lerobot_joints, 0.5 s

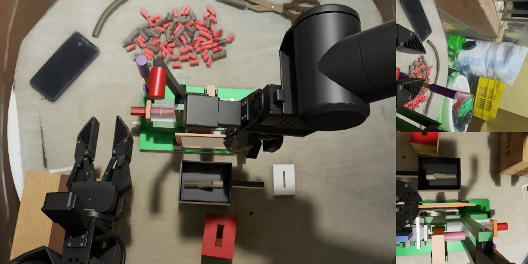R joints -118 -33 142 -124 -96 32 -7, 335 -96 131, 6 24 -97, 97 -24 0, 4. L joints -26 56 -90 -119 45 -28 56, 389 105 169, 94 -24 -24, -20 -96 21, 40. Camera 176 -3 1005, 20 -4 -98, -20 -98 0
{"right_j1.pos": -118.2, "right_j2.pos": -32.6, "right_j3.pos": 142.3, "right_j4.pos": -124.1, "right_j5.pos": -95.7, "right_j6.pos": 31.7, "right_j7.pos": -6.9, "right_grip.pos": 4, "left_j1.pos": -25.9, "left_j2.pos": 56.4, "left_j3.pos": -89.9, "left_j4.pos": -119.2, "left_j5.pos": 44.7, "left_j6.pos": -28.2, "left_j7.pos": 55.9, "left_grip.pos": 37}

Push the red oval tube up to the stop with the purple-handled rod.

{"right_j1.pos": -118.2, "right_j2.pos": -32.6, "right_j3.pos": 142.3, "right_j4.pos": -124.1, "right_j5.pos": -95.7, "right_j6.pos": 31.6, "right_j7.pos": -6.8, "right_grip.pos": 0, "left_j1.pos": -27.7, "left_j2.pos": 50.8, "left_j3.pos": -89.4, "left_j4.pos": -108.2, "left_j5.pos": 35.4, "left_j6.pos": -27.2, "left_j7.pos": 49.1, "left_grip.pos": 37}
